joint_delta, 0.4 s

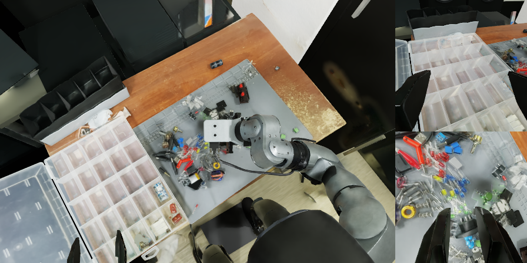R joints -54 -24 32 -19 -36 83 77, 313 -55 70, 38 37 -85, 86 -49 18, 25. L joints -7 24 66 -37 -5 59 -82, 221 288 155, 91 -34 -25, -34 -94 6, 82. Camera 161 79 748, 26 -13 -96, -49 -87 -1

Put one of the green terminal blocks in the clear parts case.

R543404354650646286549501
